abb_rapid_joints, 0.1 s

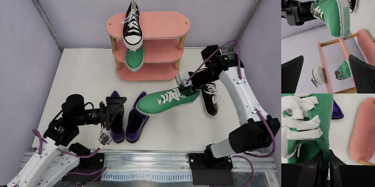R joints 10 84 88 -82 -46 -97, 265 -152 257, 2 74 -67, 92 25 31, 10. L joints -29 33 37 -24 47 116, 164 97 298, 20 -96 -20, 14 23 -96, 88. Camera -165 7 947, 51 2 -86, 1 -100 -2
T_ROB_R: MoveAbsJ [10.1,84.4,88.3,-82.4,-46.1,-97.0], vmax, fine, tool0;
T_ROB_R: g_MoveTo 10.3;
T_ROB_L: MoveAbsJ [-29.0,33.2,37.0,-23.6,47.1,116.3], vmax, fine, tool0;
T_ROB_L: g_MoveTo 87.9;

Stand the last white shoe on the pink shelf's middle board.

T_ROB_R: MoveAbsJ [10.0,84.2,88.1,-82.1,-47.0,-97.4], vmax, fine, tool0;
T_ROB_R: g_MoveTo 0.0;
T_ROB_L: MoveAbsJ [-31.5,37.6,31.1,-8.2,46.2,111.8], vmax, fine, tool0;
T_ROB_L: g_MoveTo 88.8;
